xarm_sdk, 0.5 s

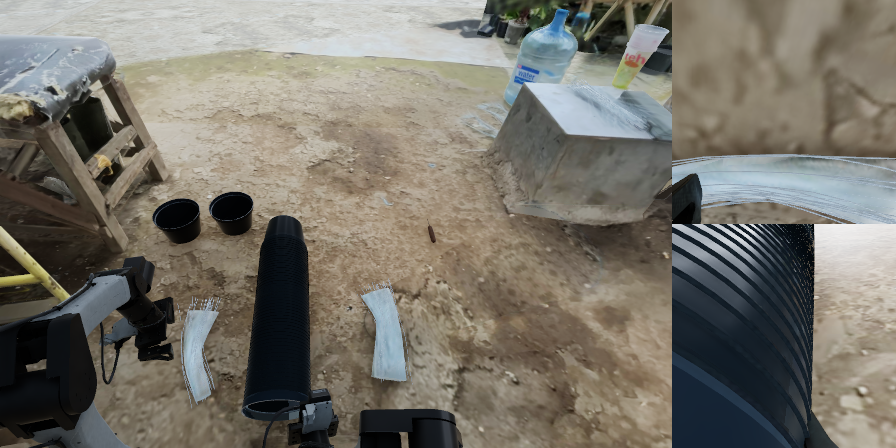R 188 8 56, 96 23 -19, 20 -97 -13, 6. L 312 355 58, 2 -12 -99, 96 28 -1, 97. Camera -73 -35 861, 70 -2 -71, -1 -100 3
right.set_servo_cartesian([187.8, 7.6, 55.5, -146.1, -76.8, -21.3])
right.set_gripper_position(53)
left.set_servo_cartesian([312.2, 355.4, 57.9, -179.2, 6.9, 106.7])
left.set_gripper_position(842)

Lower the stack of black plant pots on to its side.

right.set_servo_cartesian([188.6, -12.0, 32.5, -175.0, -76.6, 6.4])
right.set_gripper_position(0)
left.set_servo_cartesian([312.1, 355.4, 57.9, -179.1, 6.9, 106.7])
left.set_gripper_position(846)
